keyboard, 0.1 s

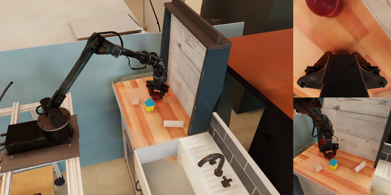R 44 679 817, 2 100 0, 90 -2 -43, 39. Camera 701, 0 65 76, 100 0 0

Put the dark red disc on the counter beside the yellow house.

> d1 f2 x39
